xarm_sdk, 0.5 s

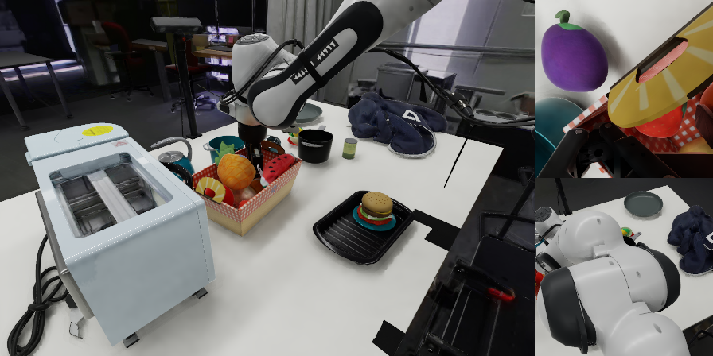R 733 -17 55, 16 -13 -98, -81 55 -20, 71. Camera 246 444 444, 58 -62 -53, -73 -68 0
arm.set_servo_cartesian([733.2, -16.9, 55.4, -168.3, -1.3, -124.2])
arm.set_gripper_position(689)

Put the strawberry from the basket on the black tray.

arm.set_servo_cartesian([733.0, -16.8, 55.0, -168.3, -1.3, -124.2])
arm.set_gripper_position(571)
